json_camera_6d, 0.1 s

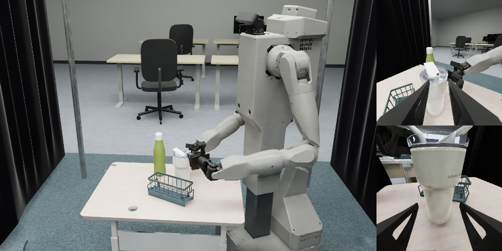R -18 232 2034, -32 39 -86, -95 -11 29, 89. L 20 150 1880, -47 -33 82, 88 -16 44, 40. Camera 1012, 0 -94 -34
{"right": {"position": [-0.018, 0.232, 2.034], "rotation": [-0.017, -0.913, -0.407, -0.949, -0.113, 0.295], "gripper": 0.089}, "left": {"position": [0.020, 0.150, 1.880], "rotation": [0.014, -0.930, -0.367, 0.883, -0.161, 0.442], "gripper": 0.040}}

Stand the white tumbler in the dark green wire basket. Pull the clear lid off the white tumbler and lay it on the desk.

{"right": {"position": [-0.029, 0.240, 2.007], "rotation": [-0.020, -0.913, -0.408, -0.947, -0.113, 0.300], "gripper": 0.089}, "left": {"position": [0.011, 0.141, 1.897], "rotation": [0.016, -0.932, -0.361, 0.880, -0.158, 0.447], "gripper": 0.040}}
